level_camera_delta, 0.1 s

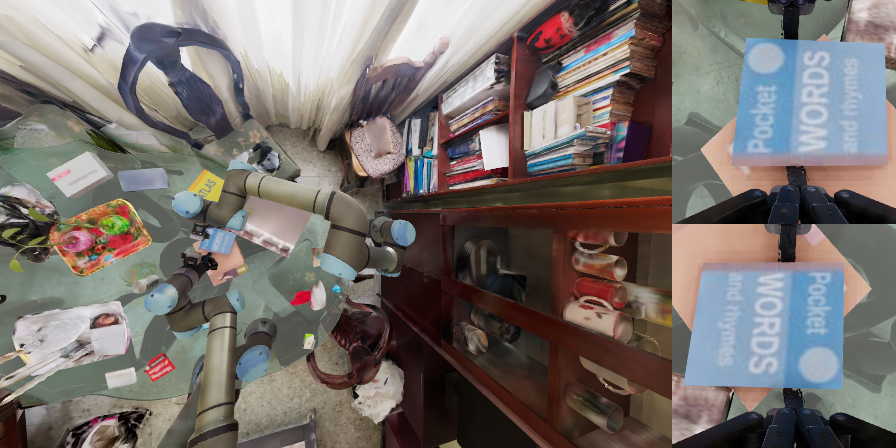R -311 958 -37, -8 97 -25, -96 0 28, 0. L -345 956 -170, 7 97 25, 96 0 -28, 0. Camera 996, 23 97 -4, 97 -23 0

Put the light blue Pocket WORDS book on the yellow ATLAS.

R499500497500500500501 L500500502500500500501
